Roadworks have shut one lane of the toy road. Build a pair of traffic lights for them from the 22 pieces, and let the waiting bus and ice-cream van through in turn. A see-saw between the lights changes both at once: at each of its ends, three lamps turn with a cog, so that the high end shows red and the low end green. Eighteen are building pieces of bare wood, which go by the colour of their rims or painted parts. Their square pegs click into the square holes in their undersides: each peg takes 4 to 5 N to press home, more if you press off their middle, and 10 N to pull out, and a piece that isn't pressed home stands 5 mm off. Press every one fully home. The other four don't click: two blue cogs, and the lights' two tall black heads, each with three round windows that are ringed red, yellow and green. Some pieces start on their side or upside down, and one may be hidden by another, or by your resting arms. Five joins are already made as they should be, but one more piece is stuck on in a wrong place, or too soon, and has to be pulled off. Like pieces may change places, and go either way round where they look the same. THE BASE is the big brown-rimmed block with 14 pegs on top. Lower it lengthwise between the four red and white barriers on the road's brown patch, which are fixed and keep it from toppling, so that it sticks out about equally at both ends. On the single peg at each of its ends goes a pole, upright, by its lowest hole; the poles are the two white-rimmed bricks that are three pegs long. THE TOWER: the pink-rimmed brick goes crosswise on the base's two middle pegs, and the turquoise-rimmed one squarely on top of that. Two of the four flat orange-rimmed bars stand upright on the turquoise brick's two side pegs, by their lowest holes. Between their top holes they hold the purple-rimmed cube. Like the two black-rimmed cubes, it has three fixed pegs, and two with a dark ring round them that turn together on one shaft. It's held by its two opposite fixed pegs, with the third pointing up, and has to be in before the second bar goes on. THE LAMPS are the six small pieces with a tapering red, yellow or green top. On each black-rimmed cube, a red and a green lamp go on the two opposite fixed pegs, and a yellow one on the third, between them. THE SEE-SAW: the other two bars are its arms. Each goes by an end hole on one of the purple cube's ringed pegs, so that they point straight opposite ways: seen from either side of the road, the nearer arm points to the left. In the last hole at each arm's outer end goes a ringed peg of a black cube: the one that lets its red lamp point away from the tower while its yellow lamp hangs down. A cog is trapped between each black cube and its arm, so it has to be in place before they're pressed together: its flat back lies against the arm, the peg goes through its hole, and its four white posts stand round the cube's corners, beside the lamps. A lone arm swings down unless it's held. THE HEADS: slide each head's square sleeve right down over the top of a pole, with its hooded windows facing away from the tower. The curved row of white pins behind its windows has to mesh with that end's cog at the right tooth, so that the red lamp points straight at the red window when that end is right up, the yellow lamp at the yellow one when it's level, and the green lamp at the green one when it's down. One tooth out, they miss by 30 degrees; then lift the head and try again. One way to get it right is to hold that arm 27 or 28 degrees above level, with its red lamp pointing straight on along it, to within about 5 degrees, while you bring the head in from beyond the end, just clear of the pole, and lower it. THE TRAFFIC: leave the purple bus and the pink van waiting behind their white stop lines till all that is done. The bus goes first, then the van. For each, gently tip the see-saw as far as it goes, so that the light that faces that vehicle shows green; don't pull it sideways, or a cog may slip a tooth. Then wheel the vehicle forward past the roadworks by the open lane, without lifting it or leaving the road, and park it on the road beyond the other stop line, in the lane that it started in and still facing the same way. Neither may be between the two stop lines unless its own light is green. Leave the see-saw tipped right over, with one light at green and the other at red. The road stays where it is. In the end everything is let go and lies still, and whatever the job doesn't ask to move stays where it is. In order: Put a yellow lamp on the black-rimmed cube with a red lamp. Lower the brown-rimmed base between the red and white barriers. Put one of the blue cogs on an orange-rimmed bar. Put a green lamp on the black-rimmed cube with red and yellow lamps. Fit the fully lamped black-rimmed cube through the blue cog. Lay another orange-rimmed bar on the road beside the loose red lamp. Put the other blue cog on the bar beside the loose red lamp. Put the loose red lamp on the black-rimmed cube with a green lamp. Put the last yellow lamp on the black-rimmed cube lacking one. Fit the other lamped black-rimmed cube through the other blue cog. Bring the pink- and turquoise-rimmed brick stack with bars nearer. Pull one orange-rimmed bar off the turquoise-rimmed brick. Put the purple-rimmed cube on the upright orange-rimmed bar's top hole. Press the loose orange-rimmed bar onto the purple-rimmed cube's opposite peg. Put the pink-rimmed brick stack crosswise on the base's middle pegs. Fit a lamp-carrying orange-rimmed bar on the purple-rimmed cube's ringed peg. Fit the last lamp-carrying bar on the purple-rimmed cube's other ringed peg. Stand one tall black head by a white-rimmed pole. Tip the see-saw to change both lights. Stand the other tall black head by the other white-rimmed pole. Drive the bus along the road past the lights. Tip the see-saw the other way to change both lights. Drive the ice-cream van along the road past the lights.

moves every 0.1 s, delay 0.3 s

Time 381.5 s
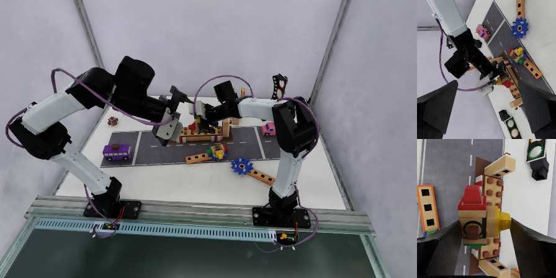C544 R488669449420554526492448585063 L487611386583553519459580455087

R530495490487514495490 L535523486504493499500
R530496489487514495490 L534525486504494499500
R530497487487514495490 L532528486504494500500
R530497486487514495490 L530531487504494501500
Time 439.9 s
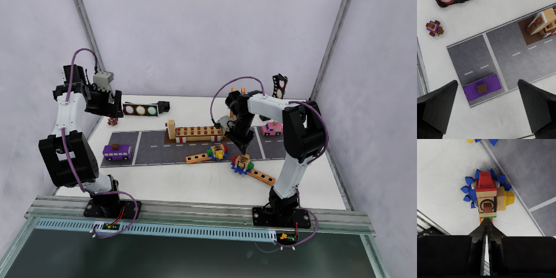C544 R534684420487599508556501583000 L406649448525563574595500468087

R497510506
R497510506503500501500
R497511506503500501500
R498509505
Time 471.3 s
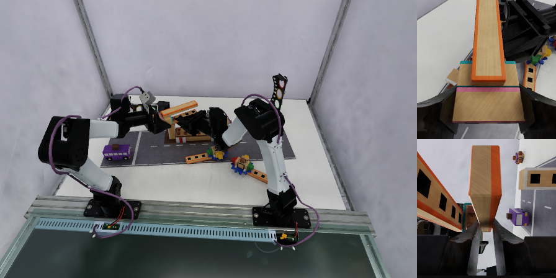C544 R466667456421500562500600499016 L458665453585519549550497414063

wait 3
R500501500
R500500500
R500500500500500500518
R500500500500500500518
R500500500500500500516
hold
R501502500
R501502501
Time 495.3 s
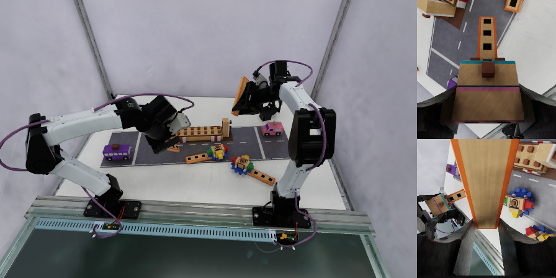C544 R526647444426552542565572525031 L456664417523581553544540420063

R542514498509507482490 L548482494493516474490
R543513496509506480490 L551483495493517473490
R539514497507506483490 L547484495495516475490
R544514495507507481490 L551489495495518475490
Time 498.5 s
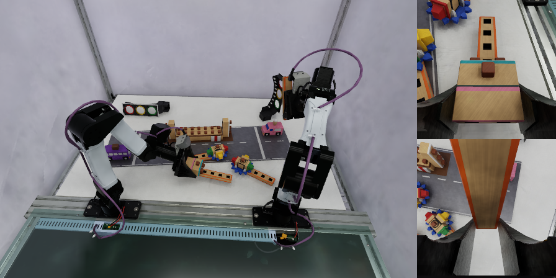C544 R575646435482561577598501521031 L490693408594527479481490402063

R506511500497502499490 L502492488505511490490
R505510500497502499490 L501493488505511491490
R505510500497502499490 L501493488505510491490
R505510500498502499490 L501495488504510491490
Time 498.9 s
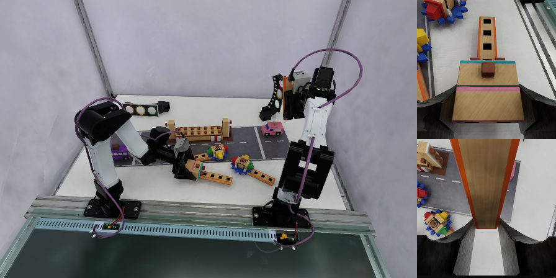C544 R576646435483561577598501521031 L490696407594524476478492403063

R505510500 L500492488504510491490
R504510500 L501489488504510491490
R505507501 L501486488504510491490
R505506501 L501486487503510492490
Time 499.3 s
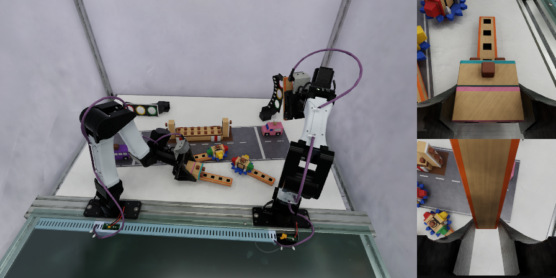C544 R576647434483562577598501520031 L490699407594524476477493403063

R505506501 L500487487502510493490
R505506501 L500488486502510493490
R505506501 L500488486502510493490
R505506501 L500488486502510493490
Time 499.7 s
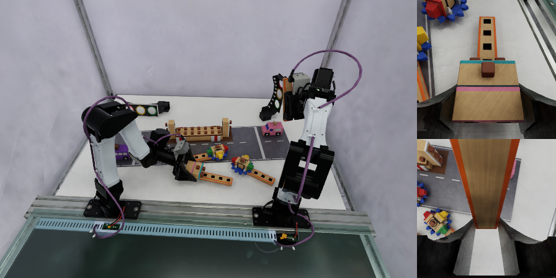C544 R576648434483562577598501520031 L491698407595523477477495403063

R505505501 L500488486502510493490
R504503502 L500488486502510493490
R503501503 L500488486502510493490
R502500503 L500488486502510493490
R501500503 L500488487502510493490
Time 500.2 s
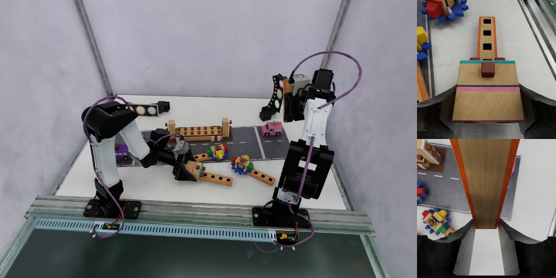C544 R576649434484563576598501519031 L491698407595523477477495403063

R501500503 L500490489502508494490
R501500503 L500492492501506496490
R501500503 L500495493501505497490
R501500503 L500495494500504498490
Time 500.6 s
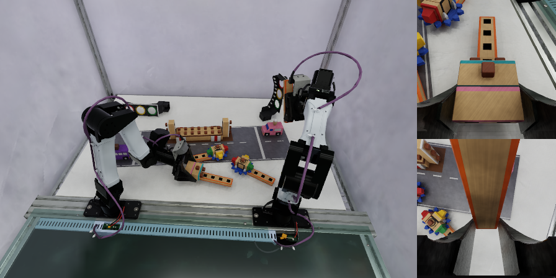C544 R577649434485563576598501519031 L491697406594520473473496404063

R501500503 L500495495500504498490
R501500502 L500496495500504498490
L500496495500504498490
L500496495500504498490
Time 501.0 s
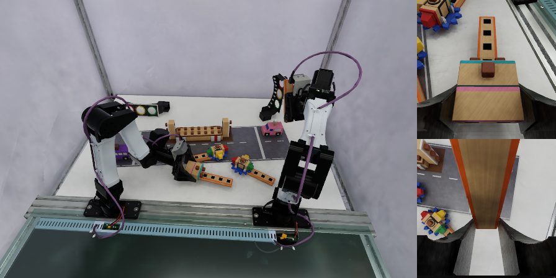C544 R577649434485563576598501519031 L491696405594519472472497404063

L500496495500504498490
L500496495500504498490
L500496496500503498490
L500497497
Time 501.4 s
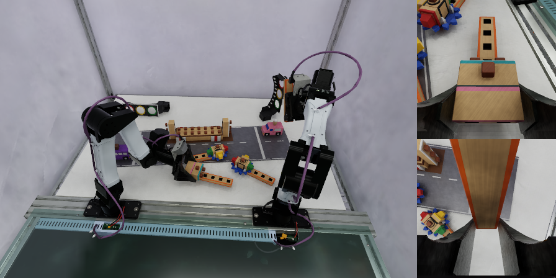C544 R577649434485563576598500519031 L490696405594519472471498404063

L500498499
hold
hold
hold
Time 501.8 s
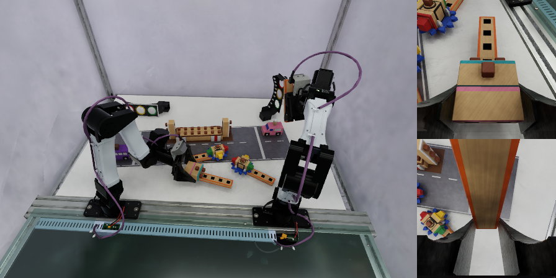C544 R577649434485563576598501519031 L490696404593518469469498405063

hold
L500503500
L500506500
L500510500
L499512499
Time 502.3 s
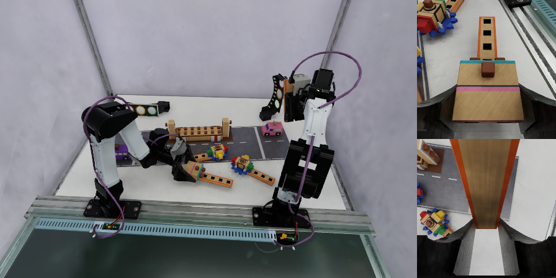C544 R577649434485563576598500519031 L490695404593517469468499405063

L499512499
L499511500
L500508500
L500508500
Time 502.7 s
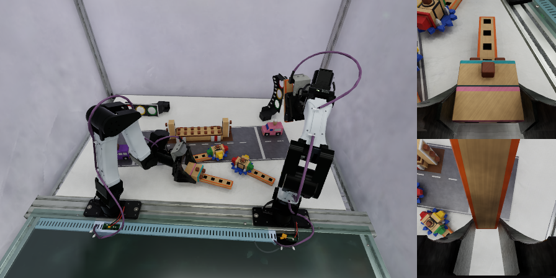C544 R577649434485563576598500519031 L491698404593517469468499405063

L500508500
L499507500
L499505500
L499502500
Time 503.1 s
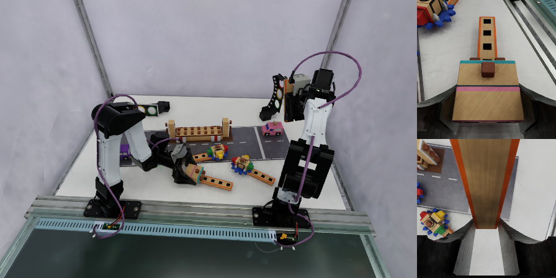C544 R577649434485563576598500519031 L490700404593517469468499405063

hold
L499502500
L499502500
L499502500
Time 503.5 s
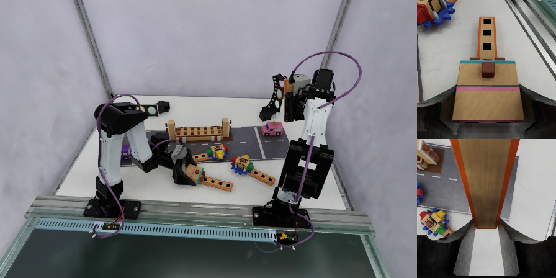C544 R577649434485563576598500519031 L491701404593517469468499405063

L500502499
L500502499
L500502499
L500502499
L500502499
L500502499
L500502499
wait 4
L500500499500500501518
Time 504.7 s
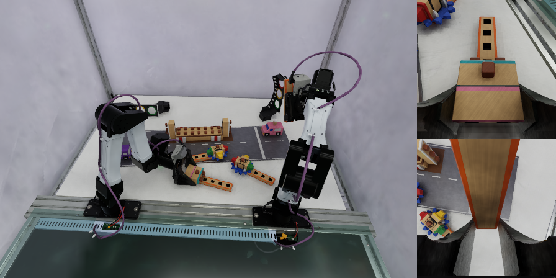C544 R577649434485563576598500519031 L490701404594517469469499405063

L500500499500500501518
L500501499500500501517
hold
hold
hold
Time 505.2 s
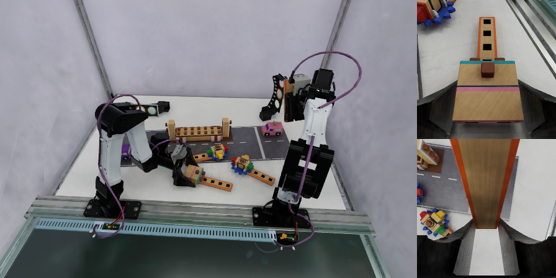C544 R577649434485563576598500519031 L490701404594517469469499405078

hold
L500497500
L499494500
L499485501
L499477502
L498472502
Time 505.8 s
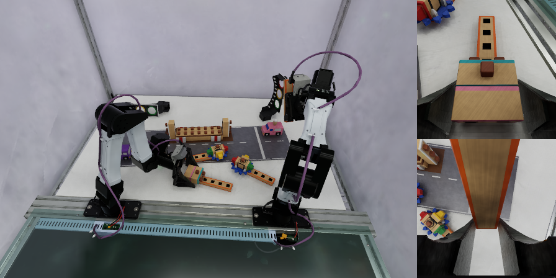C544 R577649434485563576598500519031 L490702404593517469469498405079

L497472502
L497473501
L498474500497500502500
L502474499496499503500
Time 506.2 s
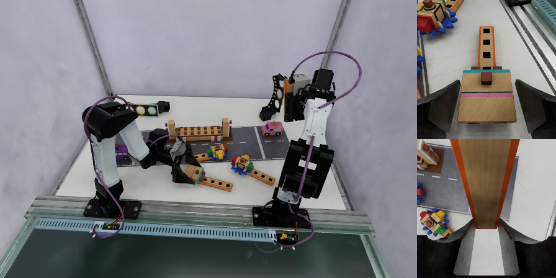C544 R577649434485563576598500519031 L490695404594517469468500405079

L506473498495498504500
L510473501492494507500
L513473505489490510500
L514473515486484513500
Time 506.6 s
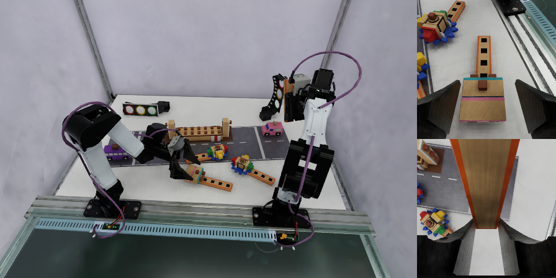C544 R577649434485563576598500519031 L489687403593517469468499405079

L512474523485480515500
L509476530484476516460
L506478533484474516460
L503479535484473515460
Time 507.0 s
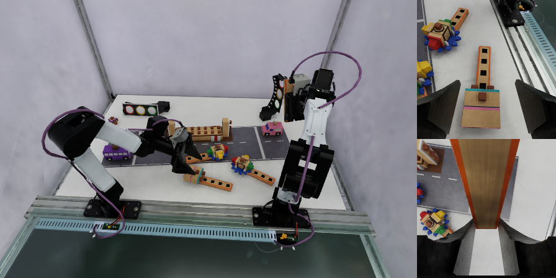C544 R577649434485563576598500519031 L492678403594521473474491404079

L500479536484473514486
L497478538485472513490
L493476540486472512500
L489476542487471512500
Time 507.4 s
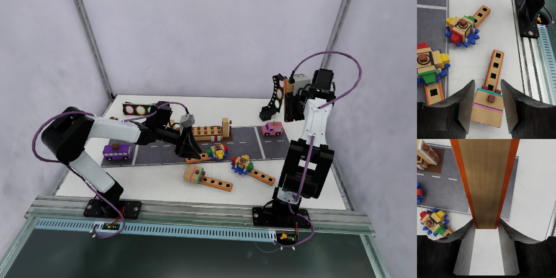C544 R577649434485563576598500519031 L494672412594532489496477403033

L486475545488470511500
L483477545489470511500
L481479544488470510500
L477483544488469510500
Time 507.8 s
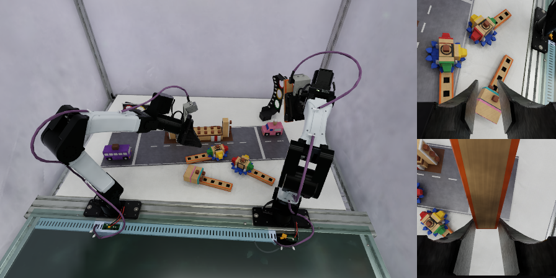C544 R577649434485563576598500519031 L493666421591542505521467408028

L475485544488469510500
L472485543489469510500
L471484543490469510500
L468484542490469509500
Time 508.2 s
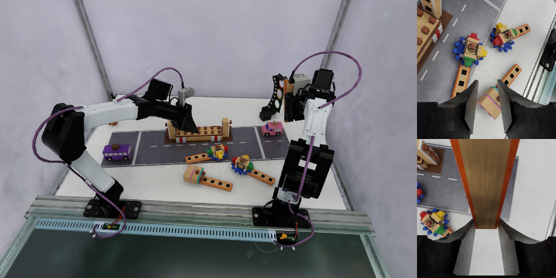C544 R577649434485563576598500519031 L490660431584549521542462417028

L465485542490469509500
L462486541491469509500
L460487540491469509500
L458487538492469509500
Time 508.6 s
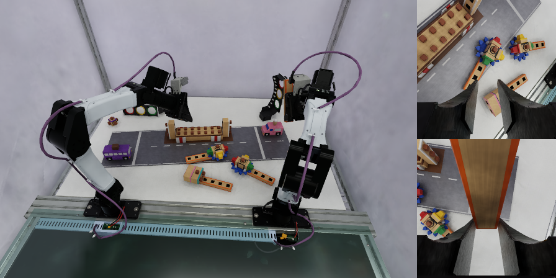C544 R577649434485563576598500519031 L482655444571560537567460437028

L456488536493469509500
L466491527495476507500
L465492525495476507500
L462492526495476507500
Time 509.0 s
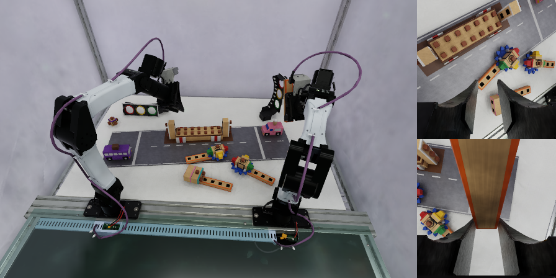C544 R577649434485563576598500519031 L473652454556568547582462457028

L467491525497479505500
L462491527497477506500
L460492526497477506500
L465492524497479506500
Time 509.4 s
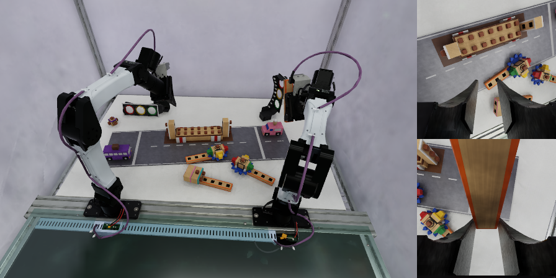C544 R577649434485563576598500519031 L462650462540575553592466479028

L460493525498478506500
L457495523497477507500
L460494521498479506500
L456495523498478507500
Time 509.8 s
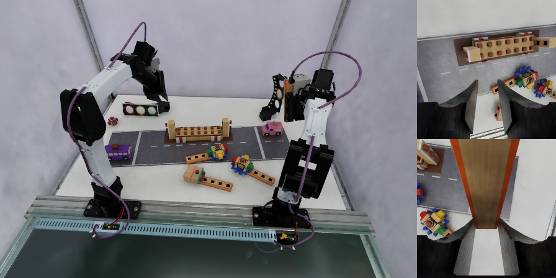C544 R577649434485563576598500519031 L453649468527579555595470496028

L454497522497477507500
L456497521497478507500
L452499522497478507500
L450502519497478508500
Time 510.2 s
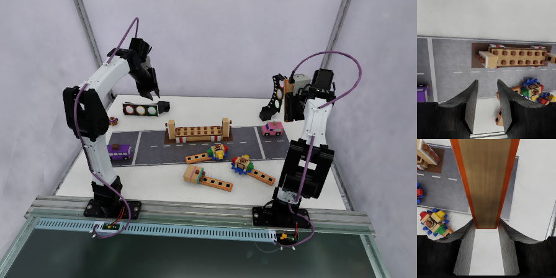C544 R577649434485563576598500519031 L443649473514582555596475513028

L450502519497478507500
L448504518497478508500
L448505518497479507500
L448507517496480508500
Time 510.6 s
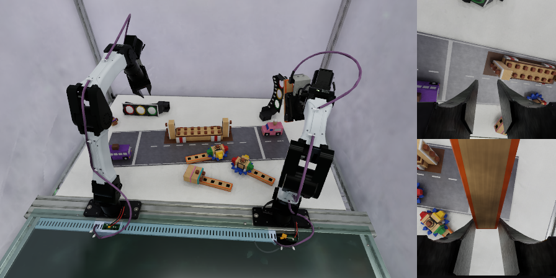C544 R577649434485563576598500519031 L431650479501585553593481530028

L447509517496481507500
L447511516496481507500
L447513514496482507500
L448515513497483507500
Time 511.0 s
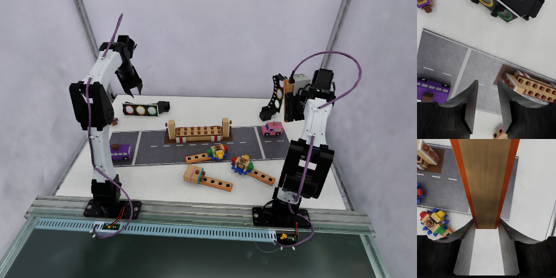C544 R577649434485563576598500519031 L418653485489587547588487546028

L450517513497484507500
L451518513497485506500
L452520515498487505500
L453522514498488505500
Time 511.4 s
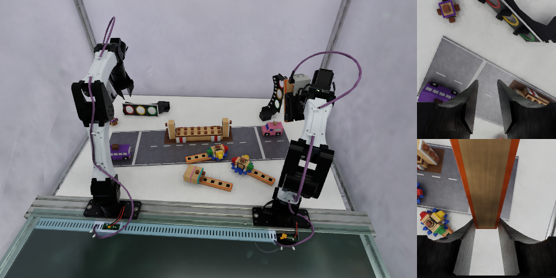C544 R577649434485563576598500519031 L405659489480589540581493558028

L453524513497489505500
L457524515499491505500
L462522516500493504500
L467519512500494504500
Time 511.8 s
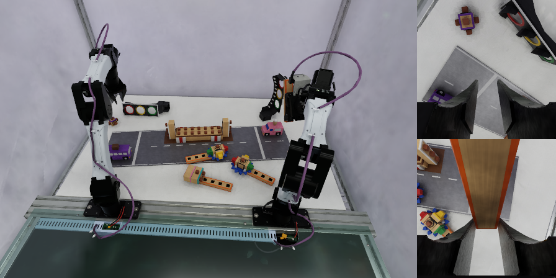C544 R577649434485563576598500519031 L393668492475591532575497566028

L472515512501496504500
L477512512502497504500
L481508511503498504500
L483507510503498504500
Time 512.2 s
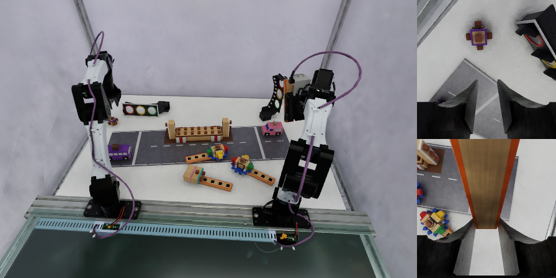C544 R577649434485563576598500519031 L385677495474593527571500570028

L485508508502498504500
L486512506501498503500
L487514504499498503500
L487516502499498503500
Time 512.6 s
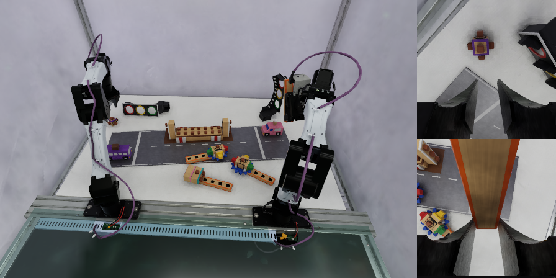C544 R577649434485563576598500519031 L382679497473592529571499571028

L487516502499498503500
L488513502499498503500
L489507502500498503500
L489505502500498503500
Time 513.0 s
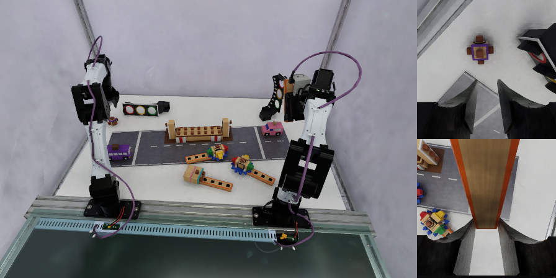C544 R577649434485563576598500519031 L381681498473592529571499571028

L490505502500498503500
L490505501500498503500
L490505501499498502500
L490505500499498502500
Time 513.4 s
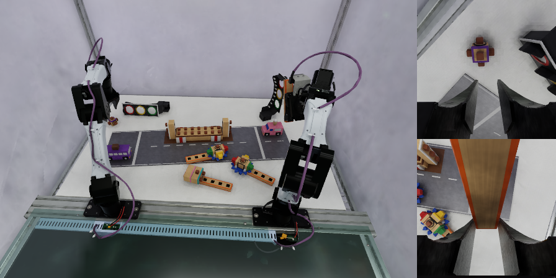C544 R577649434485563576598500519031 L380683498473592529571499571028

L490505500499498502500
L490504500499498503500
L490503500499498503500
L490503500499498503500
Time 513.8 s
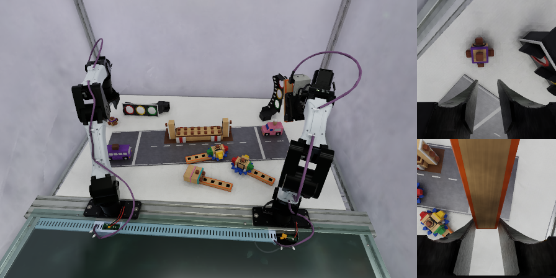C544 R577649434485563576598500519031 L380683499473592529571499571028

L490503500499498503500
L490503500500498503500
L490502500500498503500
L491502500500498503500
L491502500499498503500
L492502500499498503500
L492502500499498503500
L492501500500498503500
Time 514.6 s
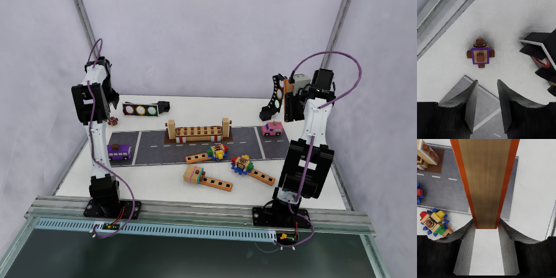C544 R577649434485563576598500519031 L380683499473592529571498571028

L492499500500498503500
L492499500500498503500
L492499500500498503500
L492499500500498503500
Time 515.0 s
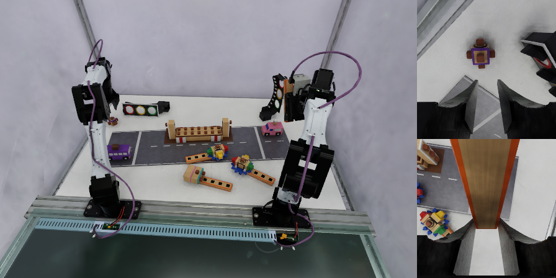C544 R577649434485563576598500519031 L380684499473592528571499571028

L492498500500498503500
L492499500500498503500
L493499500
L495499501
L496499501
L496499501
L495501501
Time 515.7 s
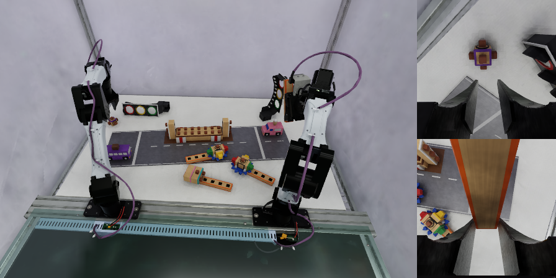C544 R577649434485563576598500519031 L379684498472592528570500571028

L495503501
L493509501
L491515501
L490520500500498502500
L490520500
L491516502
L492513504
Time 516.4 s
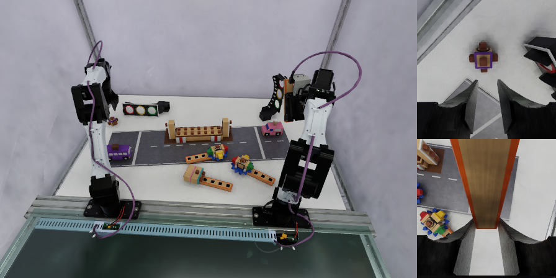C544 R577649434485563576598500519031 L378687498471592528570500572028

L493511504
L494511503
L495513502
L495514501
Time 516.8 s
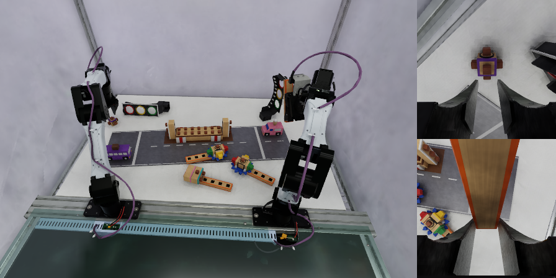C544 R577649434485563576598500519031 L376691499471592528569500572028

L495515501
L495516500
L495514499
L495512499
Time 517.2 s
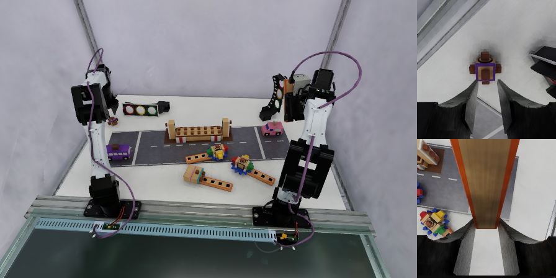C544 R577649434485563576598500519031 L376693500471591529569499572028

L496509499
L496508498
L497508498
L497508497
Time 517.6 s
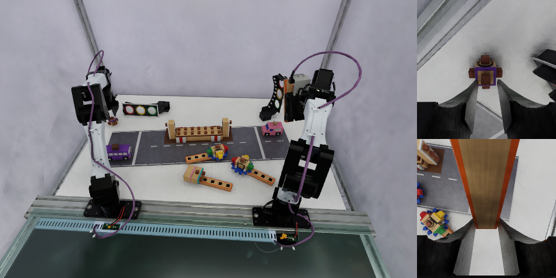C544 R577649434485563576598500519031 L375695500471591529569499572028

L497507497
L497507497
L497507497
L497506498
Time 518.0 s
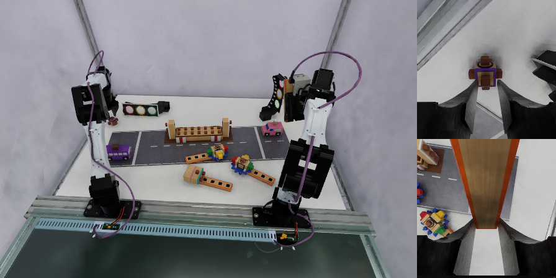C544 R577649434485563576598500519031 L375695500470591529569499572028

L497506498
L497504498
L497504498
L497504499
L497504499
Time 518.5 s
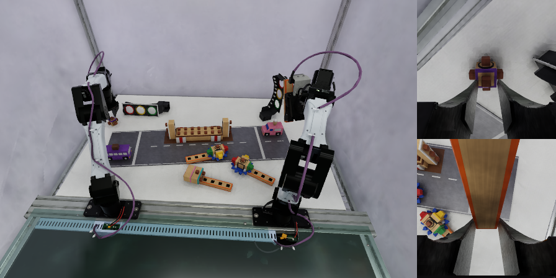C544 R577649434485563576598500519031 L375696500470591529569500572028

L498504498
L498504498
L498504498
L498503499
L498503499
L498503499
L498503499
L498503499
L498503499
L498503499
L499503499
L499502499
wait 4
